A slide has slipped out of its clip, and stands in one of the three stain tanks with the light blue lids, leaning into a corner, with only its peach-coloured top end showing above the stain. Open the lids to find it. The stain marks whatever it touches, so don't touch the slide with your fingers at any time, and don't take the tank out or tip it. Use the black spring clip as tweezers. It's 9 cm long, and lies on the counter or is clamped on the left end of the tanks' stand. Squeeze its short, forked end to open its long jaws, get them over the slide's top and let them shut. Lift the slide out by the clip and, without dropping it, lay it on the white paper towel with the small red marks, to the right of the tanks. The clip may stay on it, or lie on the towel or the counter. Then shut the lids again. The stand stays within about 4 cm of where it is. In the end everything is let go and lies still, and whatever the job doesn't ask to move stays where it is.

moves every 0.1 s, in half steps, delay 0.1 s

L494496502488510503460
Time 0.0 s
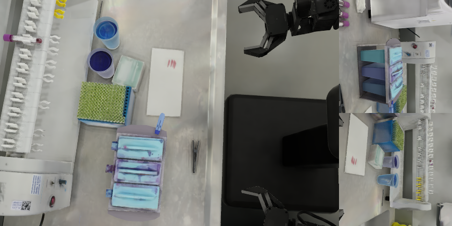C579 R541689338404525493493502600107e675646341 L533691226406528522522497598107e665648202

L486492503476520505460
L480490505470526506460e465502408
L480486505470526506460e459498404
L482488509470528506460
L482488507470526508463
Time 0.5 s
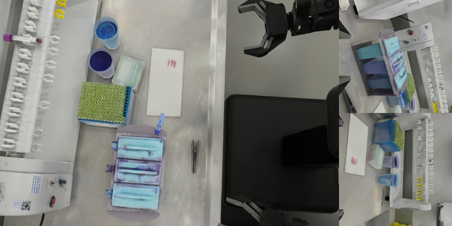C579 R541689338404525493493502600107e675646341 L530690227410530532538519590047e659648188

L482488505470524508478
L482488505470524506491
L480488505470526506500
L480486505472526507500
L480486505472526507500
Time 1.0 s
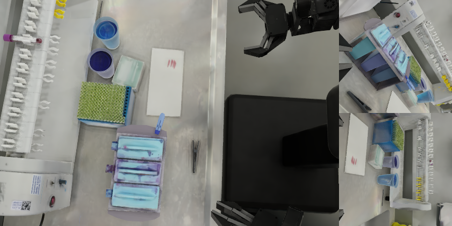C579 R541689338404525493493502600107e675646341 L526688229417536543555543571018e651648175

L480486505470526508500
L480488503470526508500
L480488505470524508500
L480488505470524508500
L482486507470526506500
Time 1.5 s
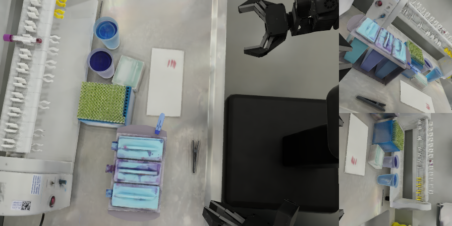C579 R541689338404525493493502600107e675646341 L522686230425544550565562543018e639646164

L480488505470526506500
L480486505470524508500
L480490503470524508500
L480490507470524508500
L478490507470524508500
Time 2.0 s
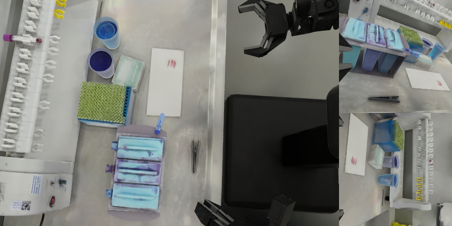C579 R541689338404525493493502600107e675646341 L517684231434554552567573510018e625642154

L480488509470524508500
L478488507470524508500
L478490509470524508500
L475490511467522510500
L475492511467522512500
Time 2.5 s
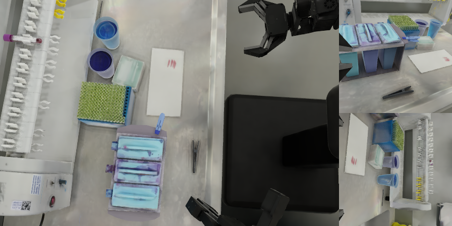C579 R541689338404525493493502600107e675646341 L513682233441564549561575476018e608634148

L479492515469522510500e424458490
L479494515469522510500
L475492517467522512500
L475494517467520512500
L475496521467520514500
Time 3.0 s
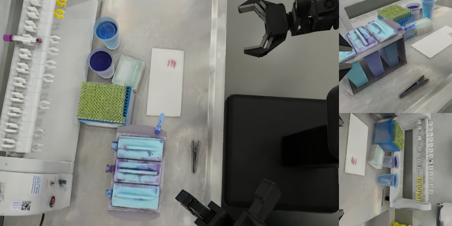C579 R541689338404525493493502600107e675646341 L507681236442571541546570445018e588621146

L475498521467520514500
L477500525467518514500
L475500527467518516500
L476504531467518516500
L474506531467516518500
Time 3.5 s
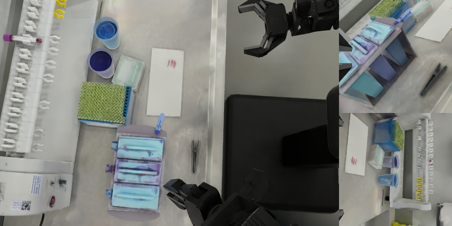C579 R541689338404525493493502600107e675646341 L500680241437572529527556421018e565605154

L474506537469516520500
L476508541471514521500
L474510541471512521500
L474512543471514521500
L474512545471514523500
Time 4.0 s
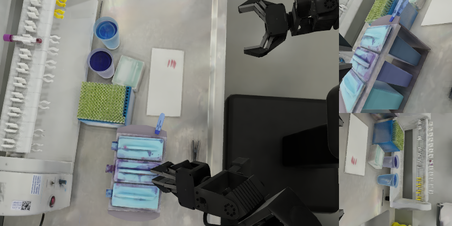C579 R541689338404525493493502600107e675646341 L492680250426565518508536407018e544597173

L474512543471512523500
L476512539473512521500
L478510533477510519500
L483508525481508515500
L491506516490506507500
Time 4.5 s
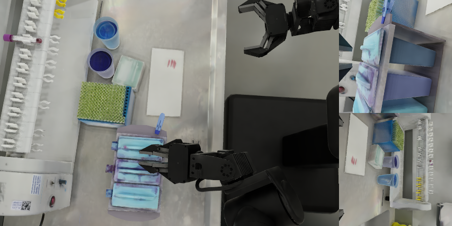C579 R541689338404525493493502600107e675646341 L485681259416553512495514401018e532595194

L491504512492504506500
L489502511492502508500
L491502516492504508500
L491504514492504508500
L491504512492504508500
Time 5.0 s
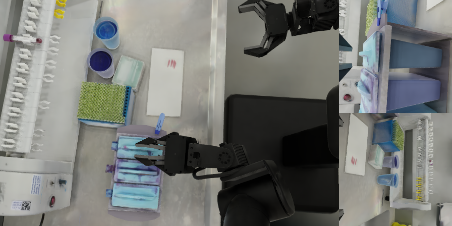C579 R541689338404525493493502600107e675646341 L482682262413548511491506401018e529596202

L491504512492504508500e496512510
L494502510494502506500e496514498
L496502504
hold
hold
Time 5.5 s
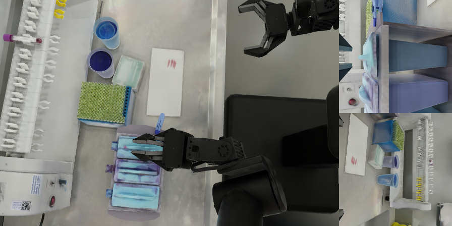C579 R541689338404525493493502600107e675646341 L481682264411545510489500401018e528598204

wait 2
L502516502500502504500
L504532504500502510500
L506532498500500506495
L504518498500500500495e498520496
L500504498500500498495e501506488
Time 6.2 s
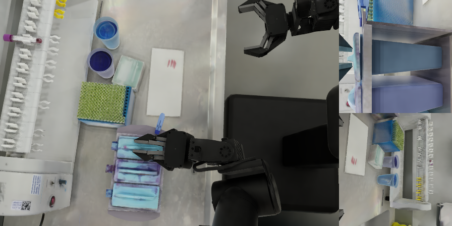C579 R541689338404525493493502600107e675646341 L481686264409541511488500401016e526603207

L500500498500500500495
L500500500500500500495
L500500500500500500495
L500500502500500500495
L500500502500500500495
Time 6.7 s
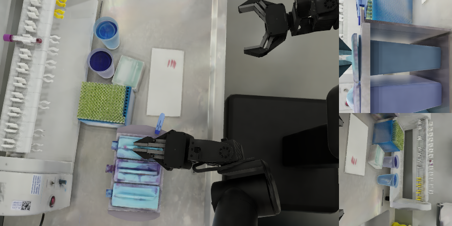C579 R541689338404525493493502600107e675646341 L481686264409541511488500401008e526603206

L500500502500500500495
L500500500500500500495
L496488502500500500509
L492476502
L486472501499500486500
L484476501498500470500e527446447
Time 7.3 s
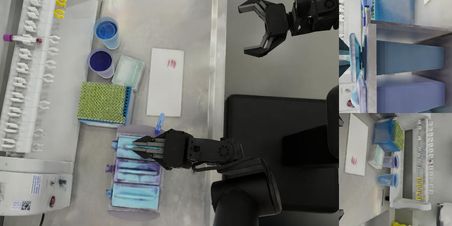C579 R541689338404525493493502600107e675646341 L481685264411544510488499401008e527600204

L480470503498500466500e531444445
L478468503498498466500
L476468505498498468500
L474470505498500468500
L474474505498500468500
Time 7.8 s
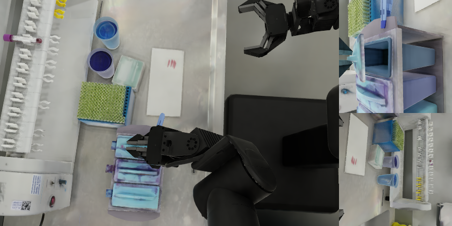C579 R541689338404525493493502600107e675646341 L478682265431572508488499401008e533589196

L472474505498498468500
L472478505498498466500
L472482505498500466500
L478486503499500482500
L480490503497498486500
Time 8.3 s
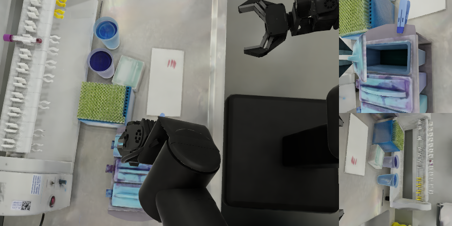C579 R541689338404525493493502600107e675646341 L473679265457590505488500401008e534584200

L488498501497500478500
L482496501497500478500
L484498501497498478500
L484498503497498476500
L484500503497500476500
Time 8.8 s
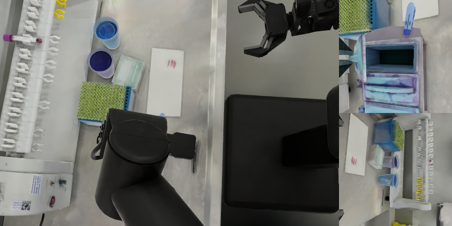C579 R541689338404525493493502600107e675646341 L471677265475597503488500401008e531586208

L488502501499500488500e485536523
L494504502e492520502
hold
hold
hold
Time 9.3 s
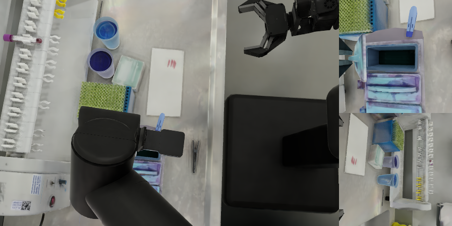C579 R541689338404525493493502600107e675646341 L469677266483598502488500401008e528591212

hold
L506504496501498514500
L514504495502498530500
L524502493504500536500
L526500493504502536500
L526500495504502536500
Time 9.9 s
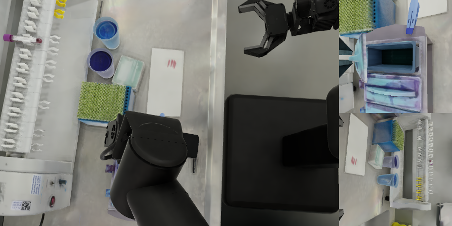C579 R541689338404525493493502600107e675646341 L471679265462592504489499401008e532587203

L522502495504500536500
L524506495504500536500
L524508497504500534500
L526514497504502534500
L524518495504502534500e488538495
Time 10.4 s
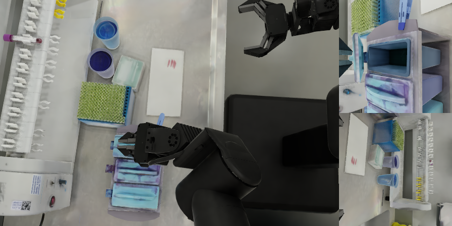C579 R541689338404525493493502600107e675646341 L475679265432573507489500401008e534588195

L526522493504500532500e482546507
L524526493504498532500
L522528495504500532500
L522530497502500532500
L516530495499500518500
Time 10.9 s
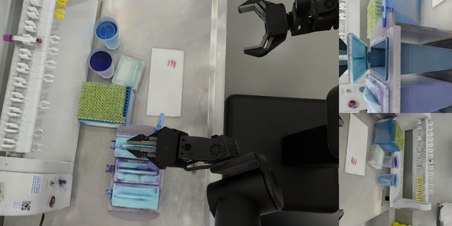C579 R541689338404525493493502600107e675646341 L479681265411545510489501401008e529599198

L514532497
L504514498500500500514
L500506498500500500511
L498500500500500500507
hold
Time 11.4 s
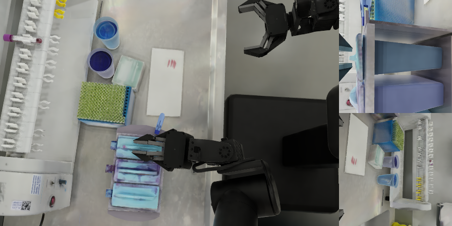C579 R541689338404525493493502600107e675646341 L481685264410541511489500401018e527604202

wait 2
L502478500
L506458498
L499466474500502498500e518472455
L490486453e523480439
L488498451498498496500
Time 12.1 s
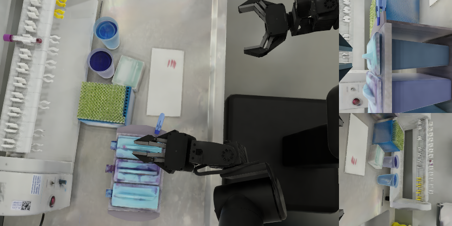C579 R541689338404525493493502600107e675646341 L481680262410542512487501401018e529600198

L494500462
L494496468500500498500
L494500468500500498500
L495498474500500498500
L497500480
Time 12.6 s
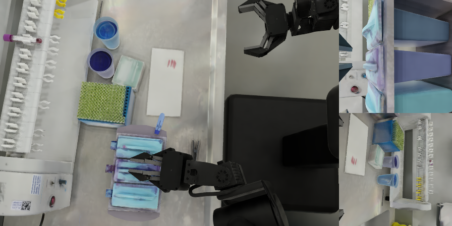C579 R541689338404525493493502600107e675646341 L480681253411545512487501401018e533598189

L497500482498500498500
L499500488
L498504494
L500510500
L500516500
